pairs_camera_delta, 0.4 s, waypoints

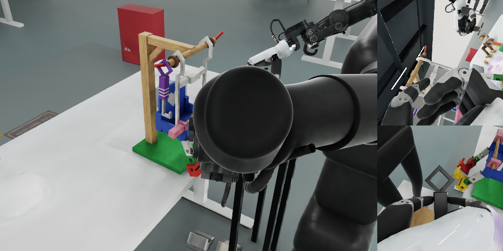R 213 -122 1071, -22 93 -30, -98 -19 11, 19, tips -3 110 202, -6 153 207, -16 119 142, -33 122 143, -50 129 144. L 114 -10 803, -5 -69 72, 24 69 68, 30, tips 40 105 199, 44 160 203, 41 120 137, 59 124 134, 77 131 132. Camera 686, 1 -84 -55

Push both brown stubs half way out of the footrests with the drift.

R: position x=-16 y=-10 z=-112 rotation rx=-12.4 ry=-13.1 rz=-1.5 grip=-19 index index_x=+0 index_y=+0 index_z=+0 ring ring_x=+0 ring_y=+0 ring_z=+0 | L: position x=+34 y=-41 z=+34 rotation rx=-1.8 ry=+13.5 rz=-25.5 grip=+5 thumb thumb_x=+0 thumb_y=+1 thumb_z=+0 index index_x=+0 index_y=+0 index_z=+0
